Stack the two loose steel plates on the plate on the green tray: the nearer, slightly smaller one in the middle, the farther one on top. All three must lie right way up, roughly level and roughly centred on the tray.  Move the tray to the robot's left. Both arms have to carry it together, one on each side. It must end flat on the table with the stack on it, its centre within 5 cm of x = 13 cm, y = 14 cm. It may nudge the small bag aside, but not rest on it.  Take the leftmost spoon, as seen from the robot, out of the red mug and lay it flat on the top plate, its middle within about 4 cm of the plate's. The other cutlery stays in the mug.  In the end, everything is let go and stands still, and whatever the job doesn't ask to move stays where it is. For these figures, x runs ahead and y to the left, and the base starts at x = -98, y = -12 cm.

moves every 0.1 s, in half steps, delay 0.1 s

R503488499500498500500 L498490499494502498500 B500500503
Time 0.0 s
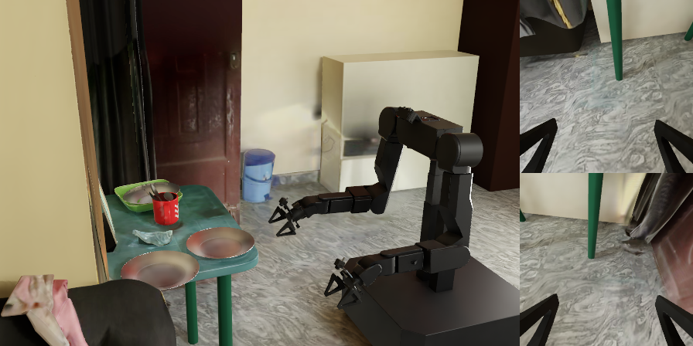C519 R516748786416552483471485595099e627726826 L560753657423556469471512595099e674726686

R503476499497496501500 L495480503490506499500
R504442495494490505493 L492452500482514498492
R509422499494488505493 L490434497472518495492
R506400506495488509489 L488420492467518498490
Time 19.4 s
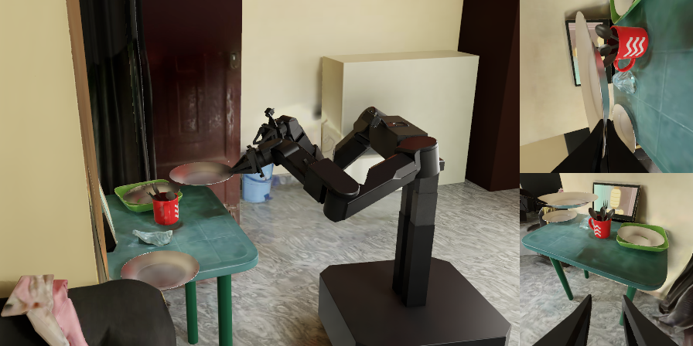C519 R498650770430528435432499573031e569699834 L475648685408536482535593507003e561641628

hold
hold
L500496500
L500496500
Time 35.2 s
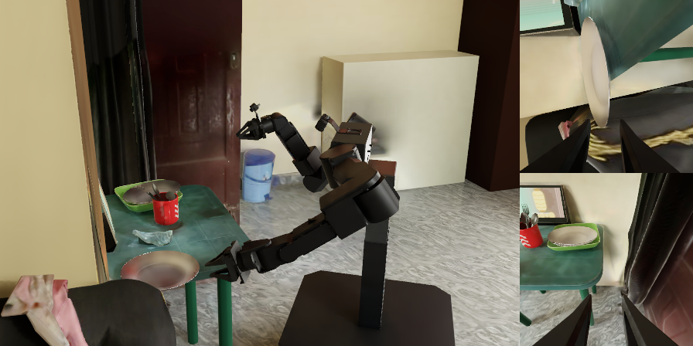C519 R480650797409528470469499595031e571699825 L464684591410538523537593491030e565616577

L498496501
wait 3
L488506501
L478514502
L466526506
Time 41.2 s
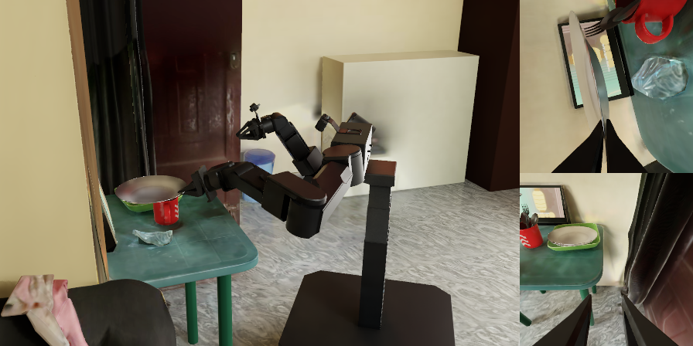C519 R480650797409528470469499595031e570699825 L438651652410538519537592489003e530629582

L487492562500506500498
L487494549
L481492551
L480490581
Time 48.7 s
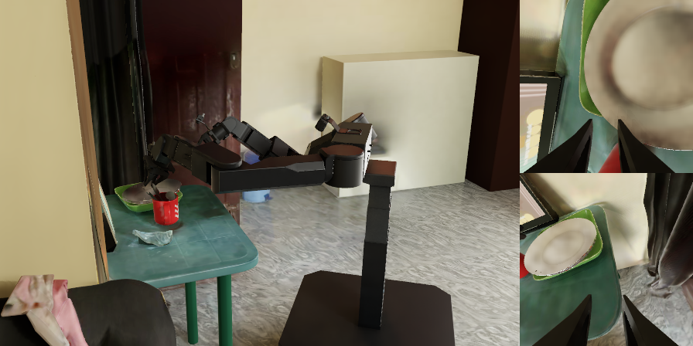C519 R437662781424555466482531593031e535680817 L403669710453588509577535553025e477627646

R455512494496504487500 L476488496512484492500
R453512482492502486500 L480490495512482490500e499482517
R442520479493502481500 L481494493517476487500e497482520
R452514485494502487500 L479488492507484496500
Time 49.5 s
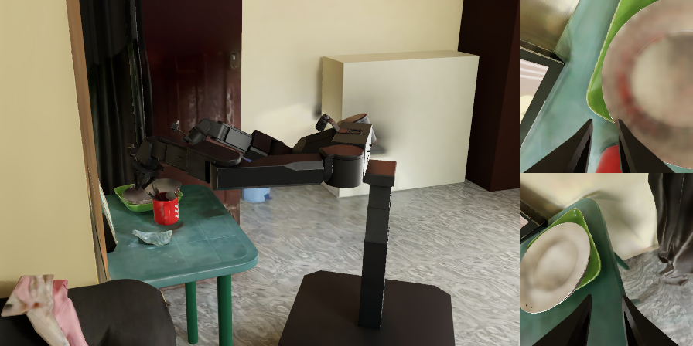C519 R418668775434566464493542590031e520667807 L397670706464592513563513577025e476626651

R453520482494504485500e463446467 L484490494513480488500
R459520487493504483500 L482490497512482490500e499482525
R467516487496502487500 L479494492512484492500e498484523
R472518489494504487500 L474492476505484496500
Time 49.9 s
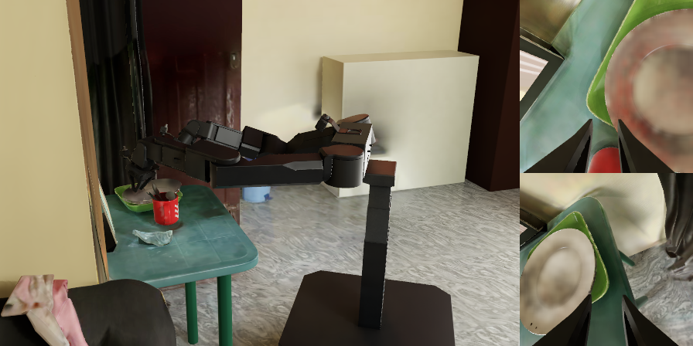C519 R410671771439569461497546588031e513659801 L395672705470594518554501584025e476626654

R476520488494504487500 L473486479509484495500
R480514487495502491500 L480486489509488495500
R488506495498502494500 L487484499506494498500
R494504500 L490484501504496501500
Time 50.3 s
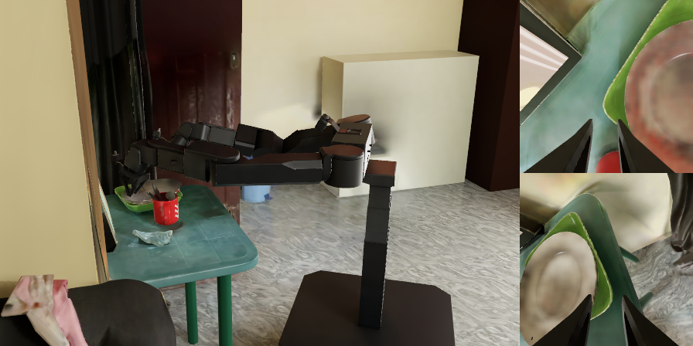C519 R405674768443572460501549587031e510653795 L391673700472594518547497588025e475626657

R496502499499502496500 L489486497504496501500
R495500495 L488488495506496500500
R493494491 L489488497506496498500
R493496491499500498500 L488490495504496499500e500484523
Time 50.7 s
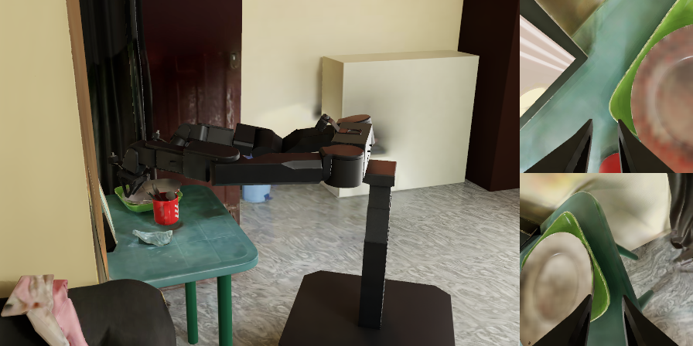C519 R405675768444573460503550587031e509651794 L389673698473594519545495589025e475626658

R495498495 L489488499504496499500
R496496495 L492484494
R499496496 L494480500
R499494498 L497480503
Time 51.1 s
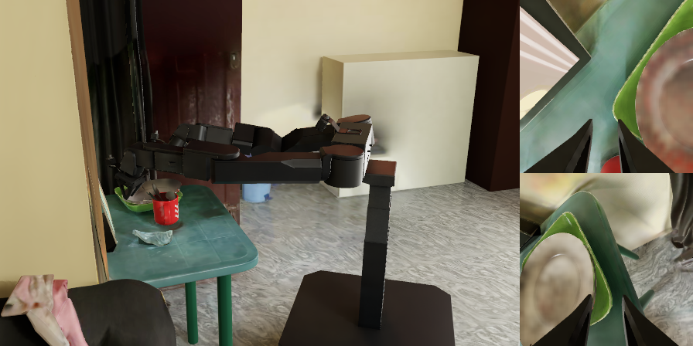C519 R404676768445573460503550587031e508650793 L388675698474594520544493589025e475625661

R499494496 L497480503
R499494496 L497480503
R499494498 L497484503
R499494498 L499492502
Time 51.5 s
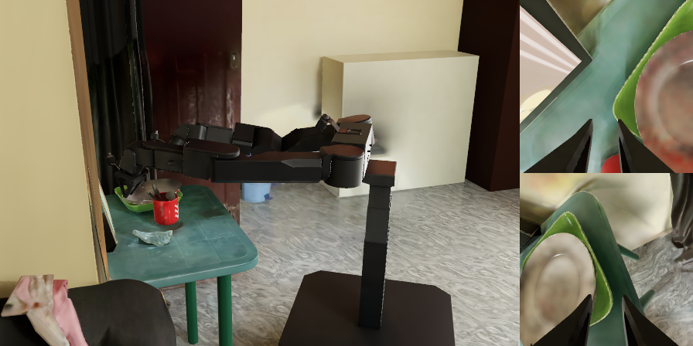C519 R404675768445573460503550587031e508650793 L388673697473594520544493590025e475624661

R499496498 L501498504
hold
hold
hold
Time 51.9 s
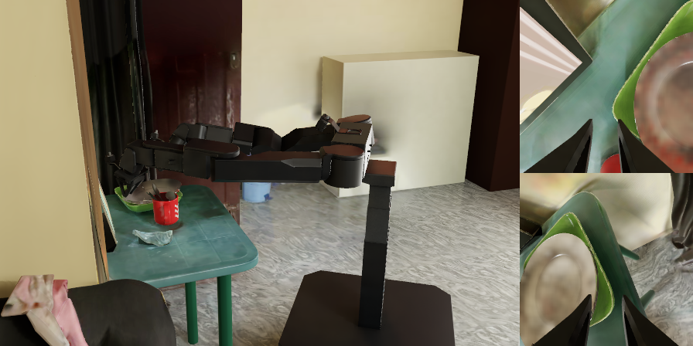C519 R404675767445573460503550587031e508649792 L388672698473594520544493590025e475624662

hold
R499510496 L500512506
R497522490 L501524510
R498540484 L502540516
R500552479 L505558517
R503558482 L507560519
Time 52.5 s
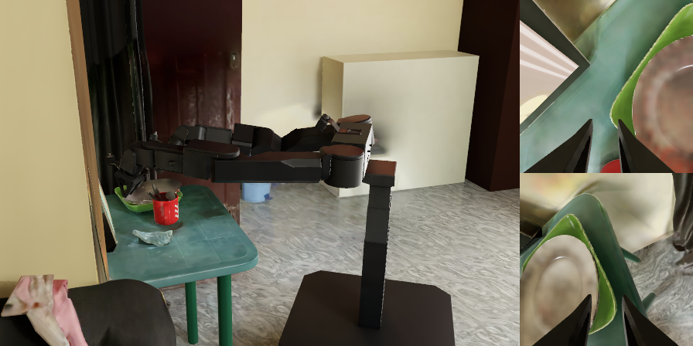C519 R402677765443572460502550587031e507650791 L387675699471594521544493590025e475625662

R504552486 L508550514
R504538491 L505536511
R503534489 L507534509
R504532491 L509534508
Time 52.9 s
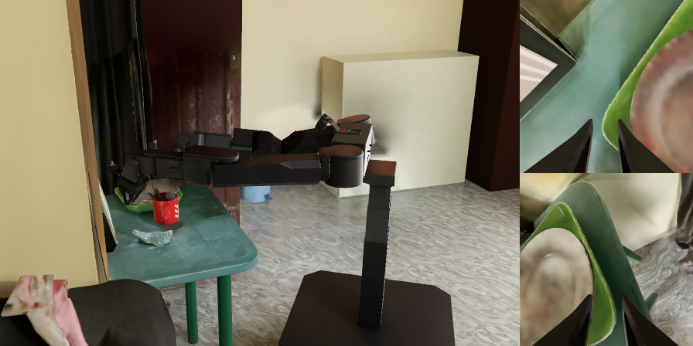C519 R402684763444572460503550586031e507652789 L388682702472594521543493590025e475629664

R505532490 L509530510
R505524490499498496487 L505520505500500500495
R504516491499498496487 L505512503500500500495
R503514495499500496476 L507510504499502498477
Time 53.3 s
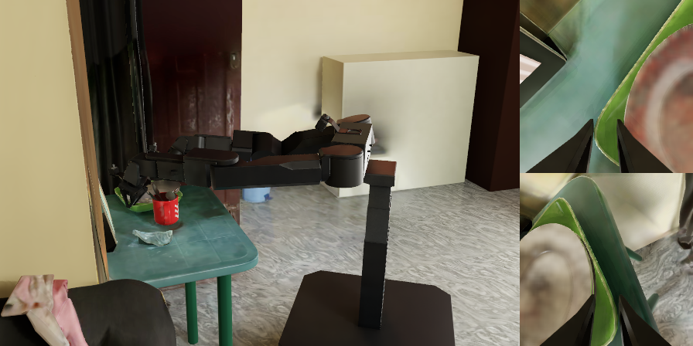C519 R402686761444572459502550586021e507653788 L389685704472594521543493590022e474631664

R503510495499500498483 L505510503499502498480
R502504493500500500490 L506510507499502498489
R502502493500500500490 L506510507499502498489
R502504493500500500490 L507510509499502498489
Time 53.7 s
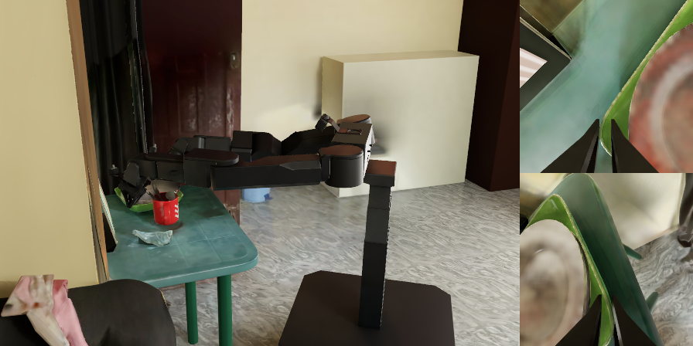C519 R403687761445573459503550586010e507653788 L388685702471594521543493590012e474631663

R501488496 L505496509
R499474496 L503480510
R488442503501500504490 L494450516501502502490
R478416510502500506490 L481420522502500506490
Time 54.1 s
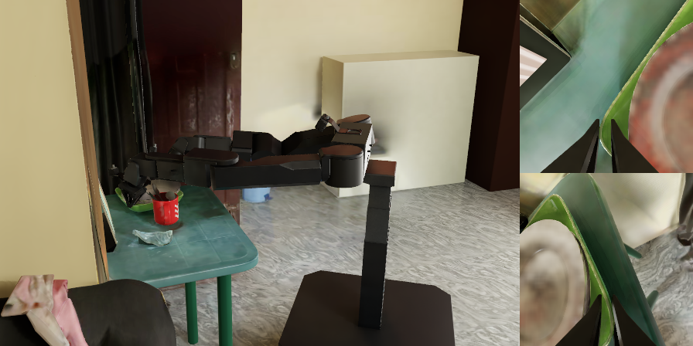C519 R403687761446574459503550586010e507652788 L389685702473594520543493590011e474630664

R477378509503500512490 L481388520503500510490
R483360505501502512490 L483364513505498511490
R495358497500500515490 L496362509505500511490
R506360500499500513490 L510366512505498509490
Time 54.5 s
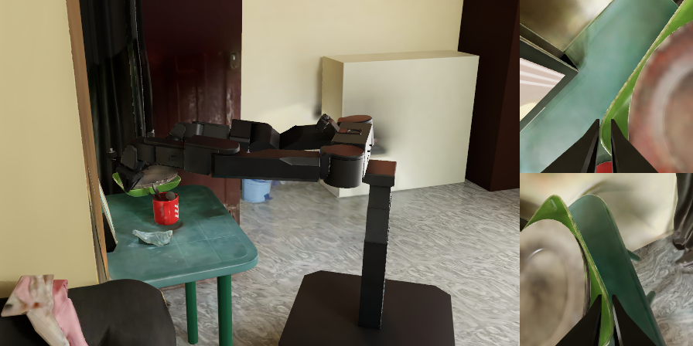C519 R402671763445574461503548587010e506643788 L387669704471594520544495590011e475622667

R523362506501498516490 L528370517505502511490
R534362509503498516490 L539370520505504511490
R531388506503498516490 L538398522505506511490
R523418506501498512491 L528426517505504509490
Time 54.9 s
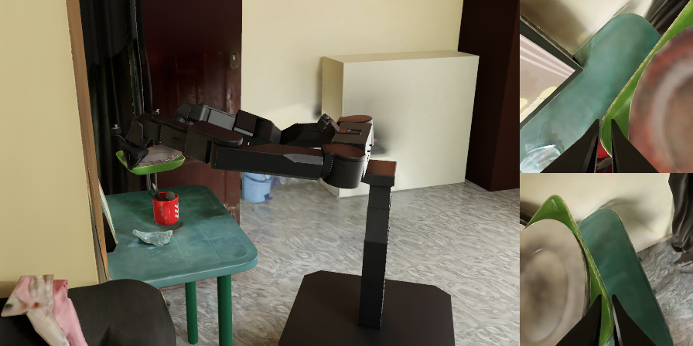C519 R407651764443572461502548588010e508641793 L392649705467592520542496591012e477614660

R511450503500498508491 L517458514503506503490
R502462499500500508491 L507470510503504503490e508476498
R499468498500500508491 L503474510e506478500
R499470496500500508491e502484508 L504472507
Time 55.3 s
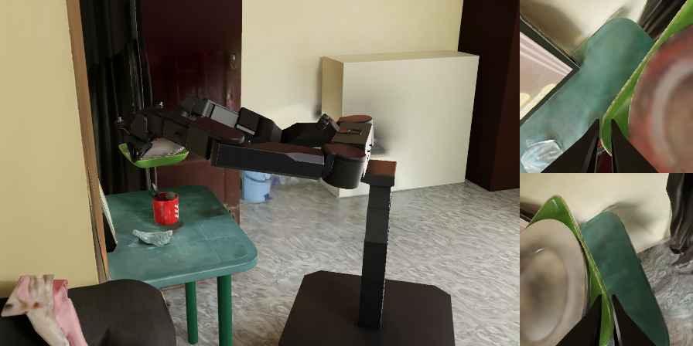C519 R409647765442572461501548588010e509641796 L395645706466591522543494590011e478611656

R499472496500500506491e502484508 L503474510
R500470500502500506491 L503478510
R499470498 L503478510
R499476496 L502480508
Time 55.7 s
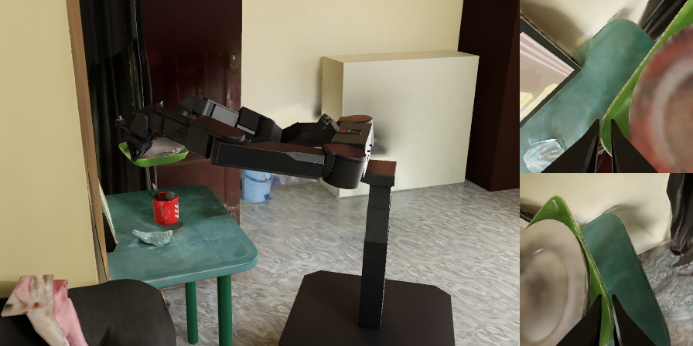C519 R409645765441571461500548588010e509641797 L395644706465591521543495590011e479610656

R499484496 L502488508
R499490498 L502496508
R499492498 L502498508
R499494498 L502498508
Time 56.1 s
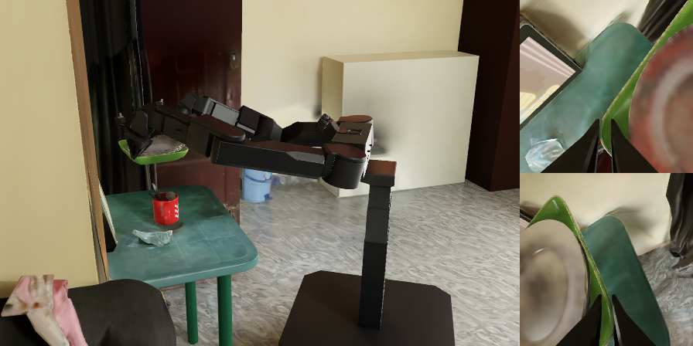C519 R409644765440570462500548588010e509640797 L394642706464591522543495590011e479609656

R499494498 L504498507
R499494498 L504498507
R499494498 L504498507
R501494496 L502498508
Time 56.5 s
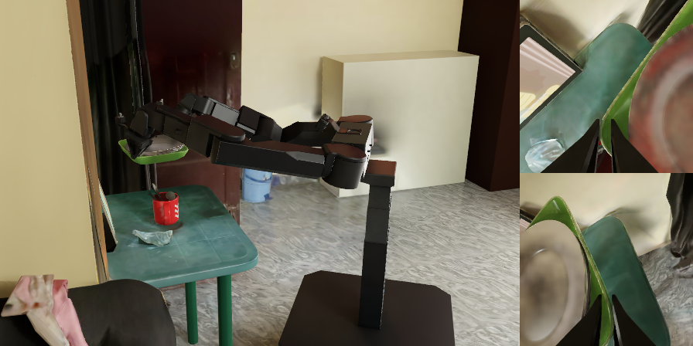C519 R409644765440570461500548588010e509640796 L394642707464591522543495590011e479609656

R501496496 L502498508
R499496496 L502498506
R499496496 L502500506
R499496496 L502500506
R499496496 L502498506
R501496496 L502500506 B499504506
R499496496 L502498506 B497508512
R499496496 L502500506 B496511516
R501496496 L504500505 B495513519
R501496496 L503500503 B495514520
R500496494 L503500505 B495514520
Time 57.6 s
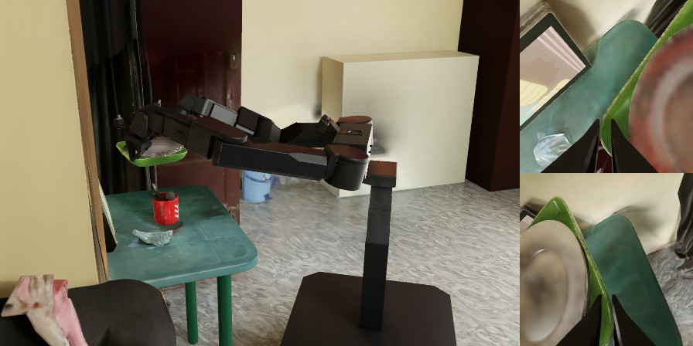C519 R408643758441570460497548588010e507640792 L395642698463591521540495591011e481609650

R500496494 L503500505 B494514519
R501496494 L503500505 B494514519
R501496494 L503500505 B494513519
R501496496 L503500505 B495513519
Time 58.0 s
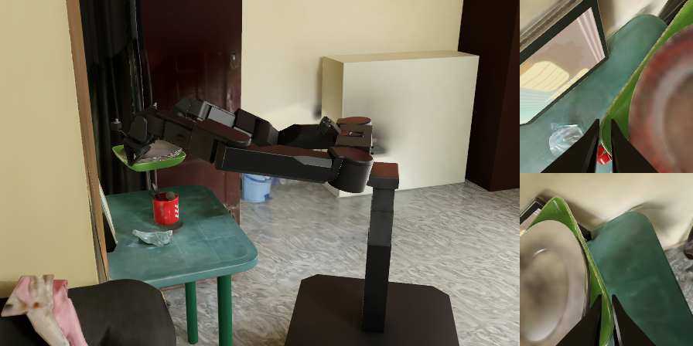C519 R406643746442570458494548587010e504640784 L396642687463591520537495593011e484609642

R501496496 L503498505 B495513519
R501496494 L503500505 B495514519
R501496494 L503500506 B495514519
R501498496 L503500506 B495514519
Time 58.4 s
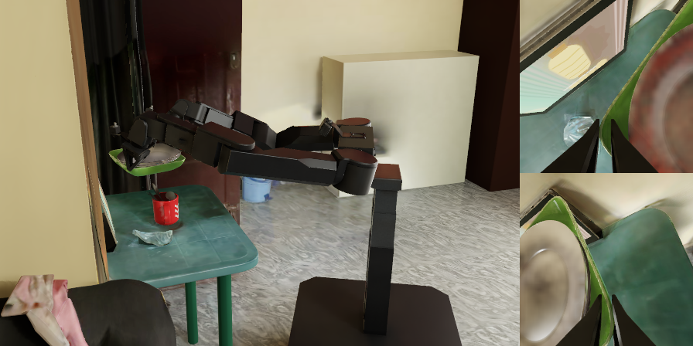C519 R406643735444570455491548587010e502640777 L397642675462591518533495594011e487609634

R501496494 L503498506 B495514519
R501498494 L503500506 B495514519
R501496494 L503500504 B495514519
R501496494 L503500506 B495514519
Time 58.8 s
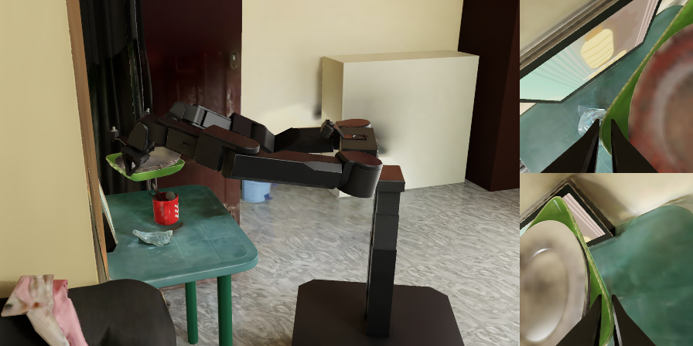C519 R405643724446570453487548587010e500640769 L399642664461591517530495595011e490609626

R501498494 L503500506 B495513520
R501498494 L503500506 B495513519
R501498494 L503500506 B495513519
R501496494 L503500506 B495513519
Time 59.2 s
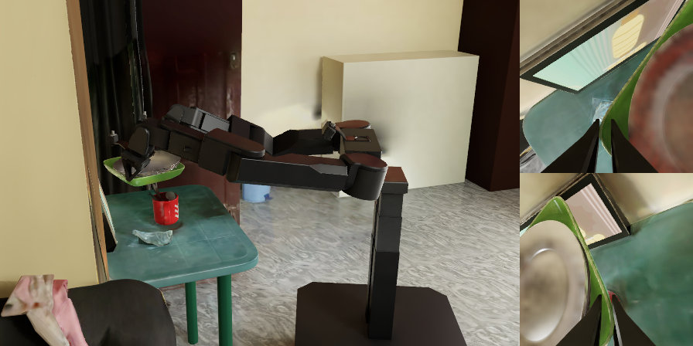C519 R405643713447570451484548586010e498640762 L401642652461591515526495596011e494609618

R501498494 L502500504 B494514519
R502498496 L503500506 B494514519
R502498494 L502500506 B494514519
R502498494 L502500506 B496510514
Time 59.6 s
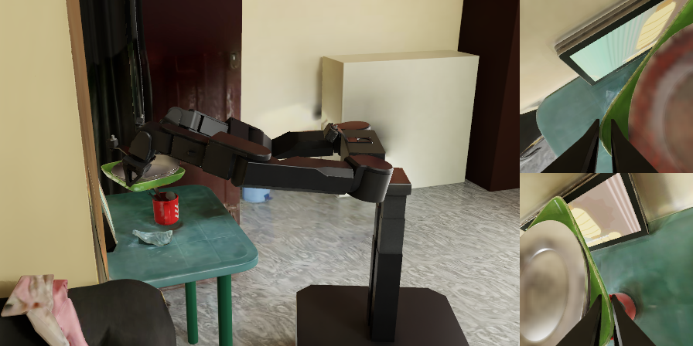C519 R405643702449570449481548586010e496640754 L404642641460591514522495597011e497609610

R502498494 L502500506 B498507508
R502498494 L502500506
R502498494 L502498504
R502498494 L502500506
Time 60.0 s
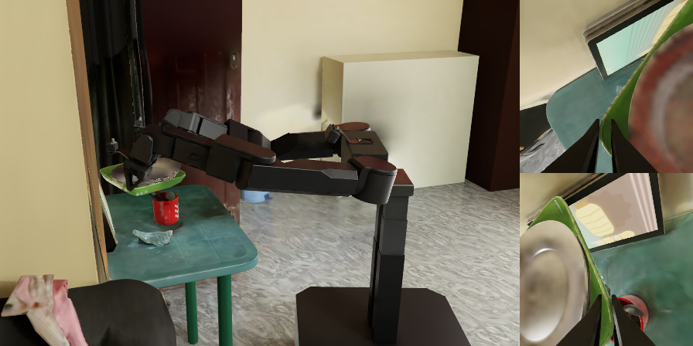C519 R406643695450570448479548585010e495640749 L406642634460591513520495598011e500609605

R502498496 L500500504
R515500479 L510500490500506498490
R527500465500502500491 L519500475500506498490
R540510444502504500491 L528508455500508498490
R547520434502504498491 L534516447500508496490
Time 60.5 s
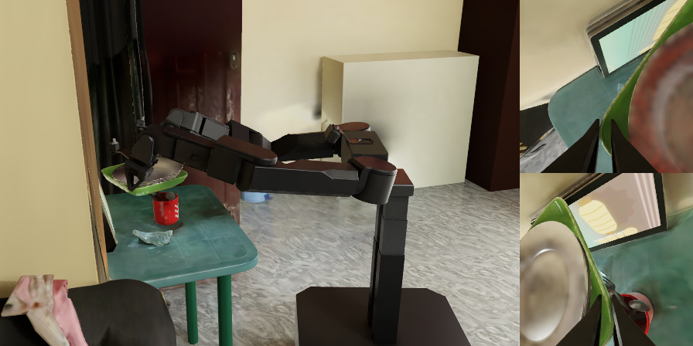C519 R409642693450570449482549585010e495642749 L407642632460591514523495597011e501609601

R549524430502502498491 L536522442500508494490
R549534436502502498491e501526488 L532528449500508496490e528498447
R547544440502504498491e502524490 L532538451500508496490e528500451
R546546444504504498490 L532538455496510496490
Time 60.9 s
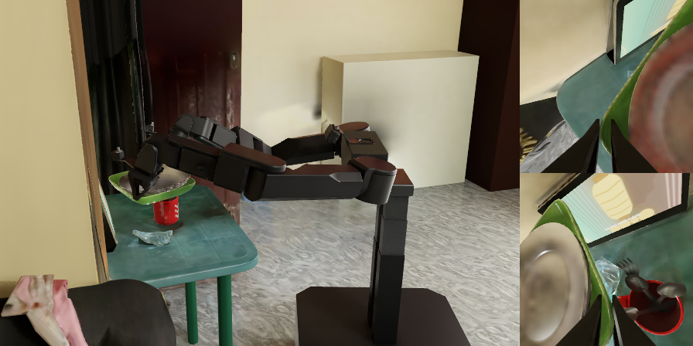C519 R418646682448570452488550586010e495647746 L413646621463591518528493596011e506610590

R546544444502502498490 L528536455498508496490
R545552440502502498490 L528546453500506496490
R542558444502502496490 L526554457500506494490
R542564444502502494490e503528476 L528560457500506494490e521510467
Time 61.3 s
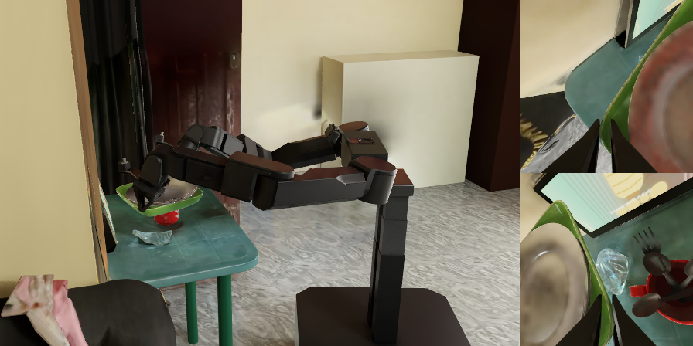C519 R426652673445570455492550586010e496652743 L418651613465592518533494594011e511612582

R542562446e505526478 L526556459500506496490e521508469
R540554452504500498490 L526548465496506496490
R538556452502502496490 L524548465498506496490
R542566446502502494490 L526558459498508496490
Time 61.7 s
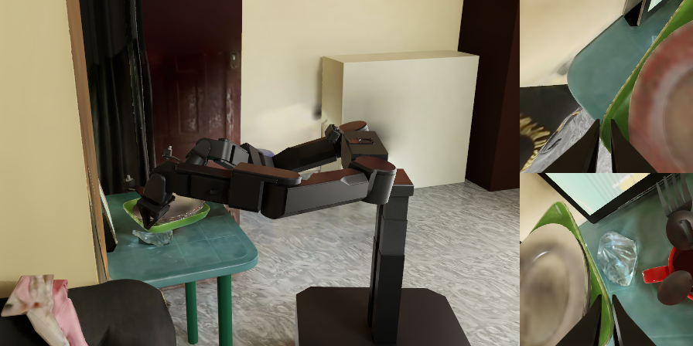C519 R432660665444571457496550587010e497657739 L422660605467592520537493593011e515615576

R542566446502502496490 L526560461498506494490
R540568450502502496490 L526562465498506494490
R538568456502502496490 L523562469500506496490
R532560461 L521556473500504496490
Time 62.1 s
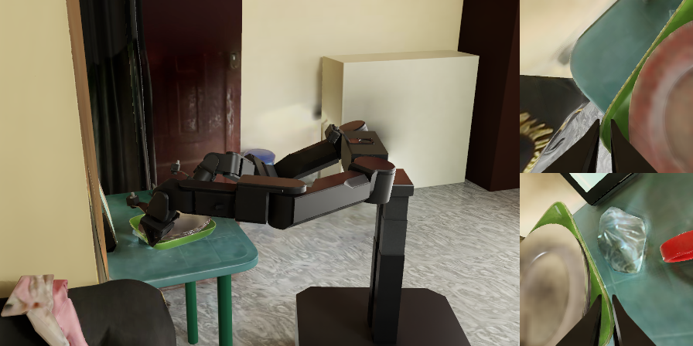C519 R438670658443572459501550587010e498665733 L426670598469593521541493591011e518619572

R523566471 L517562481
R517570479500498496490 L512564489
R517564483500498494490 L512560493
R515552485500498494490e510522494 L510548496
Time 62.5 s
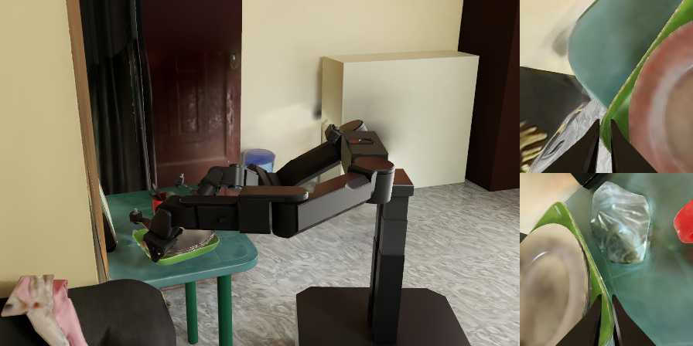C519 R441681654443572460502550587010e501672730 L428681595470593522542492591011e519623570

R509530486e504506496 L504526498
R506520492 L504518500
R506516492502498498514 L504512502500502498514
R506516492502498498512 L504512500500502498513
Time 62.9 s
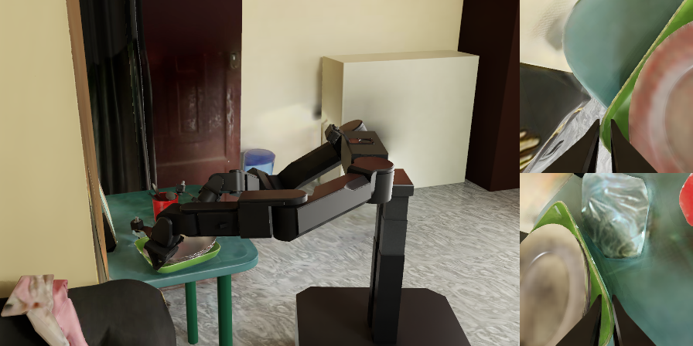C519 R441685654443572460503550586011e502674730 L429685594470593521542493591011e518625570

R508516492502496496510 L504512500500502498510
R506520498502498494500 L505512484
R504520500 L505512482
R504518498 L505512482
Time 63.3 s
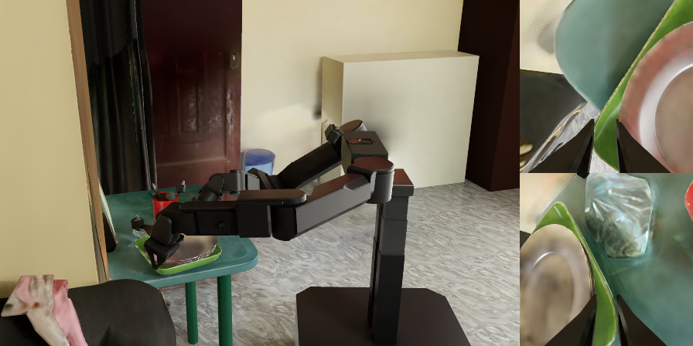C519 R442685653443571460502550586020e502674730 L428685597471593522544493590022e518625571

R504508506 L503500480
R505494512 L501486478
R501472522 L497464474
R495448530 L493444468
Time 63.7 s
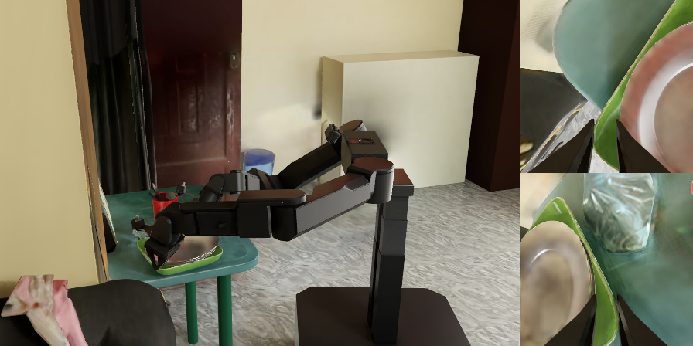C519 R443685653446574459502550587020e502673730 L429685596473594522545492589022e518625571

R490424536 L485416469500494504500
R492418536 L483398473500494506500
R491448528 L485428481500496506500
R491482520 L489466486500496504500
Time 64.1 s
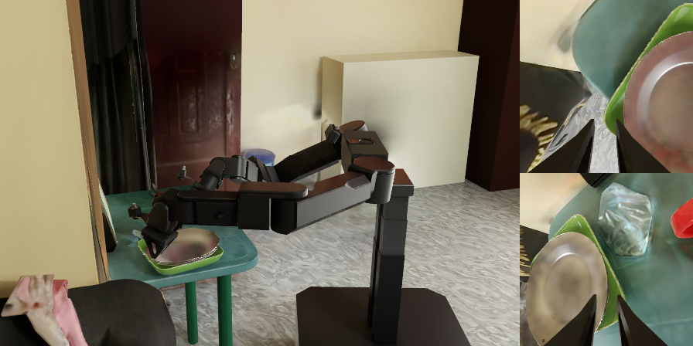C519 R444671656445572458500550586021e499665733 L428672593473594522545492589022e518621571

R495512516 L495492486
R495514518 L497494488
R495512514 L497496488
R498506508 L497494488
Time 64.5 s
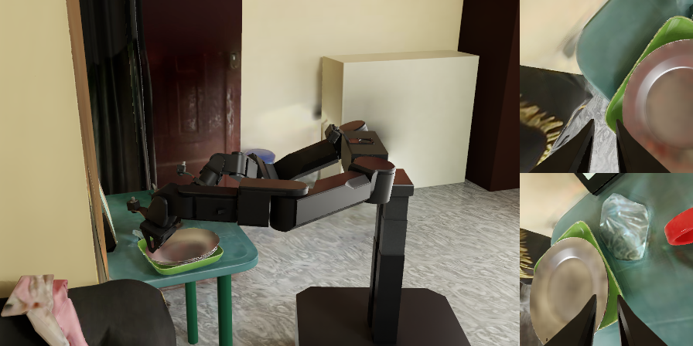C519 R443670657445572459501550587021e498663734 L428670593472593522545492589022e518619571

L498496490
L500496494
hold
hold
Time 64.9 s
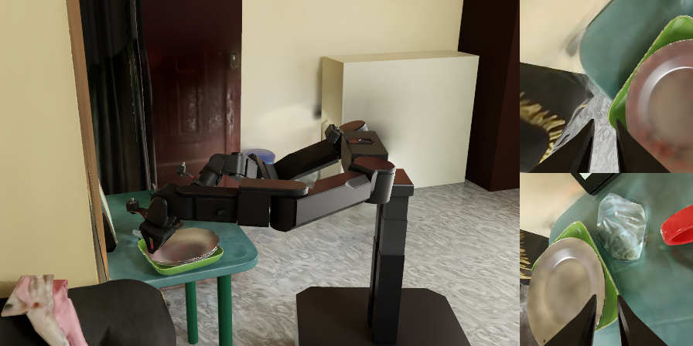C519 R443671658445573459502550587021e498663735 L428670592472593522543492590022e518619571

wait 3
R510494506502496506500 L501492514496506502500
R523490513503492512500 L501486530492512502500
R535484525503486520500 L503474558488520503507
R545480528503482524500 L501468578484526503507
R543480522501484522500 L501472578486526503500
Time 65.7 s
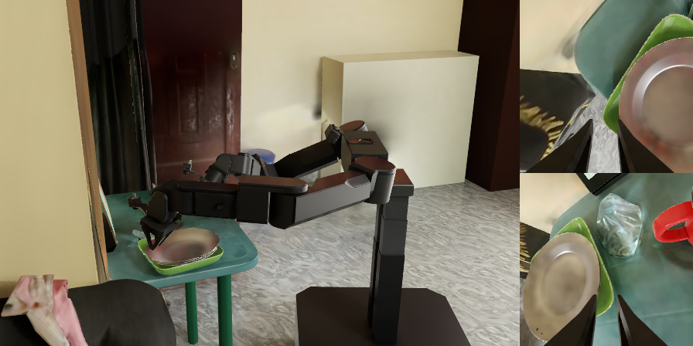C519 R447670662441569457492548588021e499665741 L428667596473594518549497587026e518618573

R539478522501484524500 L503476574486526503504
R537480528503482526500 L505478572482526503500e483462533
R533484535503484522500 L505476572484524503500e483458535
R526486541501486522500 L505474576482526503505
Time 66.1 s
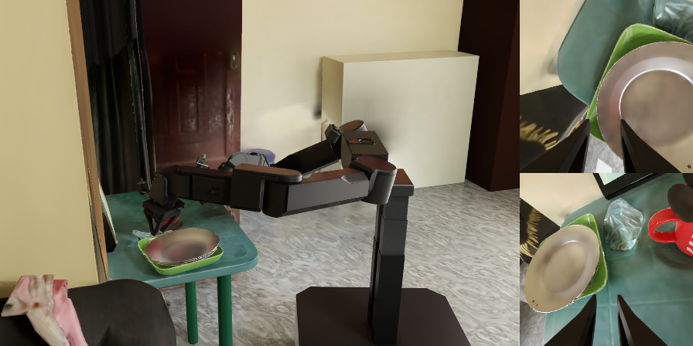C519 R454667668436560452475543587021e502669752 L428663609474596512562507578031e514613578

R524484541501484524500 L507480578484526503505
R520488547501486520500 L507486574484526501500
R510484556501488522500 L507484576484526501500
R508484556499488522500e545528566 L503482578484524503500e482462551
